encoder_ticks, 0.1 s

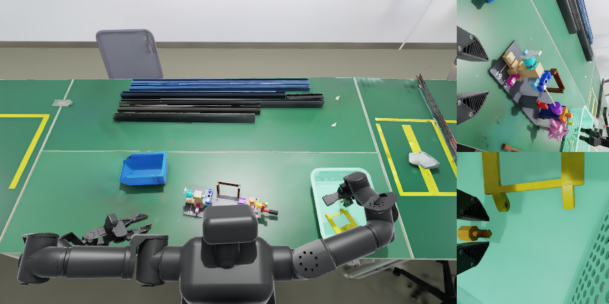R joints -100 -71 141 -74 10 -8 41, 409 -598 34, 10 -24 -97, 93 37 1, 30. L joints -15 113 -87 -109 53 -53 -22, 228 358 193, 49 -72 -49, -82 -57 1, 42. Camera -161 -12 1384, 54 1 -84, 1 -100 -1
911,1236,3657,1206,2164,1956,2513,30,1875,3333,1057,809,2653,1441,1793,42

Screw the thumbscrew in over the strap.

922,1244,3658,1217,2159,1955,2505,29,1875,3333,1057,809,2653,1441,1793,43
